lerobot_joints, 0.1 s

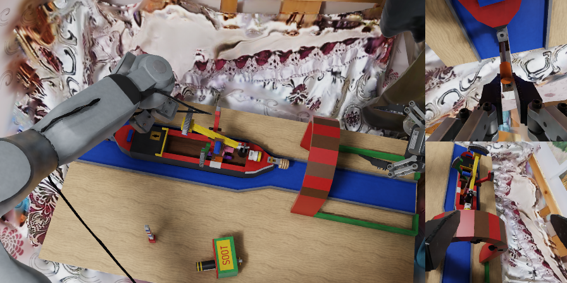R joints 64 5 -91 106 53 -4 -50, 492 -212 470, 46 73 -51, 87 -25 43, 88. L joints -45 -62 100 -74 -3 25 73, 612 324 254, 18 48 -86, -94 34 -1, 12. Camera 106 59 1290, 40 1 -92, 3 -100 0
{"right_j1.pos": 63.8, "right_j2.pos": 4.6, "right_j3.pos": -90.7, "right_j4.pos": 105.5, "right_j5.pos": 53.1, "right_j6.pos": -3.8, "right_j7.pos": -49.8, "right_grip.pos": 88, "left_j1.pos": -44.7, "left_j2.pos": -62.2, "left_j3.pos": 99.6, "left_j4.pos": -74.0, "left_j5.pos": -2.9, "left_j6.pos": 25.0, "left_j7.pos": 73.4, "left_grip.pos": 12}

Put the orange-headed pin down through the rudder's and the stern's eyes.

{"right_j1.pos": 63.8, "right_j2.pos": 4.6, "right_j3.pos": -90.7, "right_j4.pos": 105.5, "right_j5.pos": 53.1, "right_j6.pos": -3.8, "right_j7.pos": -49.8, "right_grip.pos": 89, "left_j1.pos": -44.7, "left_j2.pos": -62.3, "left_j3.pos": 99.6, "left_j4.pos": -74.2, "left_j5.pos": -3.1, "left_j6.pos": 25.1, "left_j7.pos": 73.3, "left_grip.pos": 0}
